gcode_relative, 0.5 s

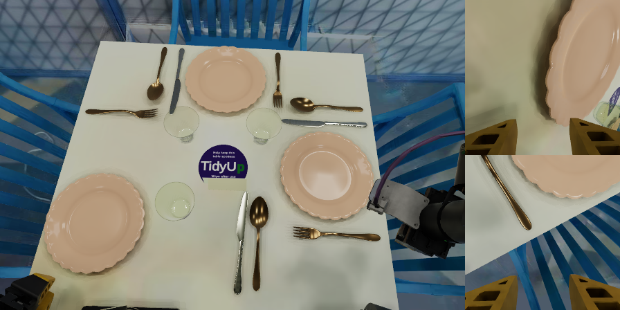R 191 -289 161, 16 -6 -98, 87 -46 17, 34. L 66 393 56, 61 -26 -74, 71 -24 67, 34. Camera 93 25 698, 38 1 -92, 2 -100 0

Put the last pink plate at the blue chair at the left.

T1 G91 G1 X0.0 Y0.0 Z0.0 A0.0 B0.0 C0.0 S33.6
T2 G91 G1 X15.3 Y-14.0 Z-20.4 A-2.2 B-0.1 C0.1 S34.5
